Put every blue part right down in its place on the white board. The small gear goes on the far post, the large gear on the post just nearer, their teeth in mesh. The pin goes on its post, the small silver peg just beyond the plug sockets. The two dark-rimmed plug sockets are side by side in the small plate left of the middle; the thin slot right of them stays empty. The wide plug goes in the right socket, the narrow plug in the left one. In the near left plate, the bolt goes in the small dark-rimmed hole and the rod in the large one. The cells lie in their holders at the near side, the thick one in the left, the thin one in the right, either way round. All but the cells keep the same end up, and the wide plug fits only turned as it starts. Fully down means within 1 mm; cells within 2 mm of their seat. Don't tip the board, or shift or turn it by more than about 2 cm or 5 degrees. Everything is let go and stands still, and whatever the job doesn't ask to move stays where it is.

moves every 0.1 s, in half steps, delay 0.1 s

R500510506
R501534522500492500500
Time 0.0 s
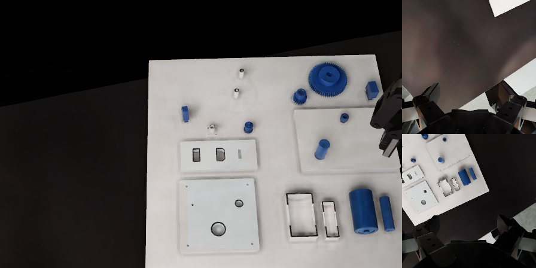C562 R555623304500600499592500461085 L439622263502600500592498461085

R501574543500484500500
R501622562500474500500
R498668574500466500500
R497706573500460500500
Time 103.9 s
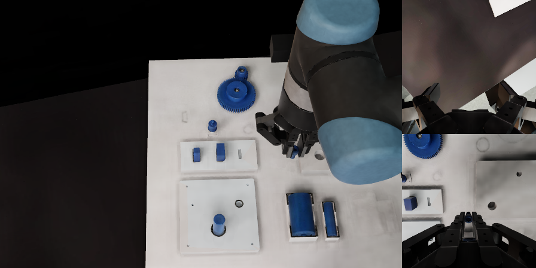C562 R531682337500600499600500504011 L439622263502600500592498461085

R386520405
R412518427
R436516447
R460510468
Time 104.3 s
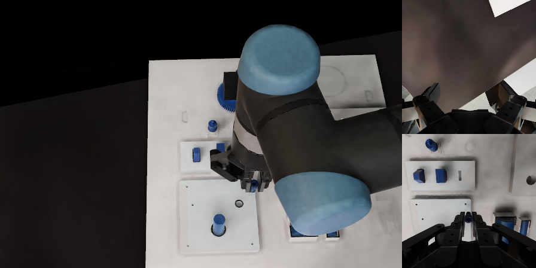C562 R517684325500600499600500504011 L439622263502600500592498461085

R476508483
R488506491
R495504496
R498504499
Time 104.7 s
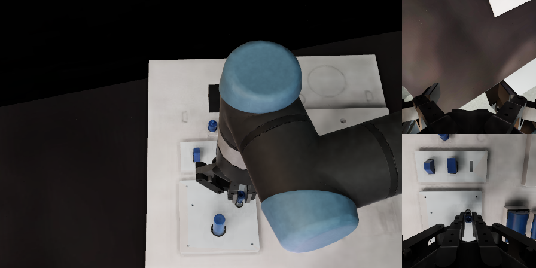C562 R514685322500600500600500504011 L439622263502600500592498461085

hold
hold
hold
hold
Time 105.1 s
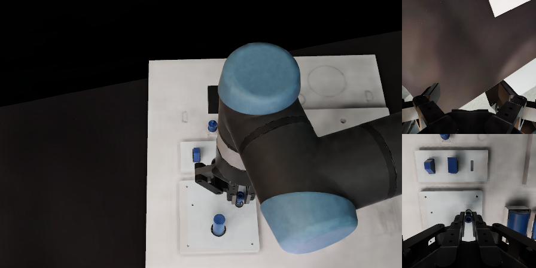C562 R513685322500600500600500504011 L439622263502600500592498461085

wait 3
R501500498
hold
R501502498
R501502498
R501502498
R501504498
hold
R500504500
R500504500
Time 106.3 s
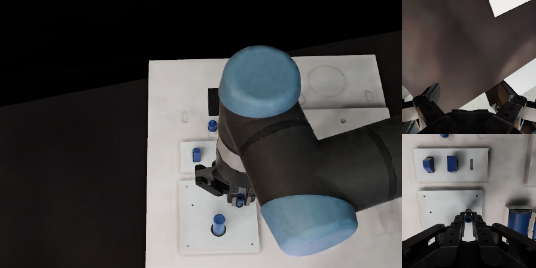C562 R514686321500600500600500504011 L439622263502600500592498461085

R500504500
R500504500
R500504500
R499504502
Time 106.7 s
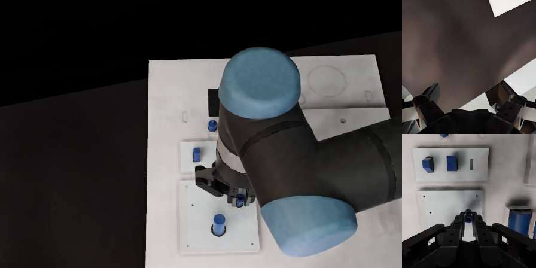C562 R514686321500600500600500504011 L439622263502600500592498461085

R499504502
hold
R499502502
R499502502
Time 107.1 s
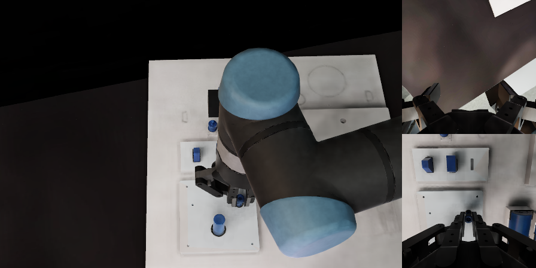C562 R514687321500600500600500504011 L439622263502600500592498461085

R499502502
R500504500
R500506500
R500508500
R500510500
R500508500
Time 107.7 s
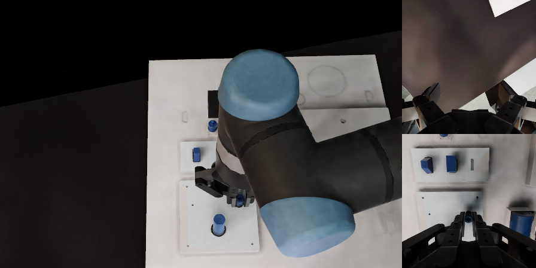C562 R514688322500600500600500504011 L439622263502600500592498461085

R500506500
hold
hold
hold
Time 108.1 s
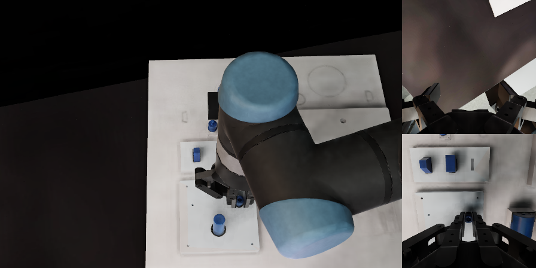C562 R513689322500600500600500504011 L439622263502600500592498461085

hold
R500498500500500500514
R500498500500500500510
R500498500500500500510
R500498500500500500510
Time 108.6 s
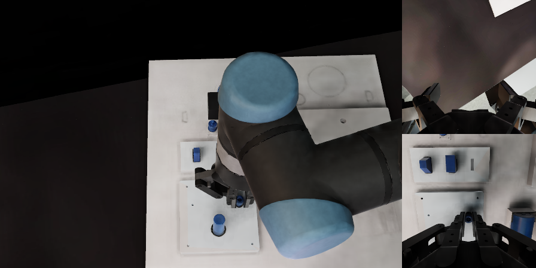C562 R513689322500600500600500504014 L439622263502600500592498461085

R500488500
R500478500
R500456500
R499434502
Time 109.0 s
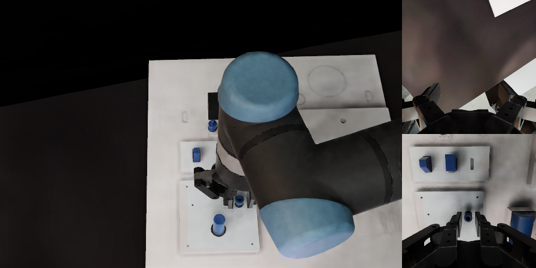C562 R514688321500600500600500504021 L439622263502600500592498461085

R504408508502500501505
R506388513502500501505
R518372528502500501520
R527360542502500501520
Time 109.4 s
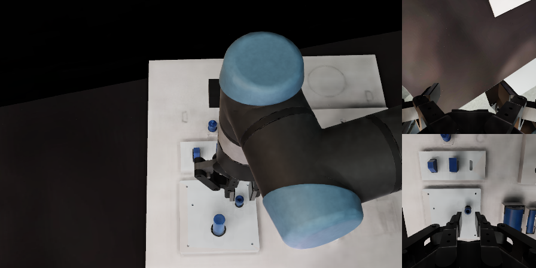C562 R514679322500600499600500504023 L439622263502600500592498461085

R538356554502500501536
R546354566502500501535
R549364569502500501540
R551374570502500501537
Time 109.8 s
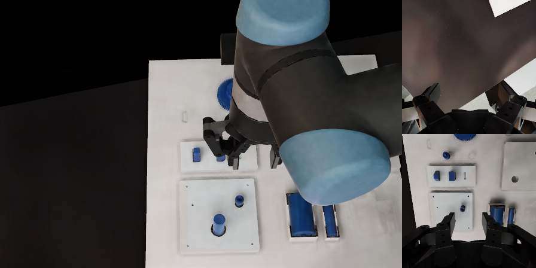C562 R518664327500600499600500504047 L439622263502600500592498461085

R546396561502502501532
R539416551502502501524
R527442536502502501512
R517462523502500501507
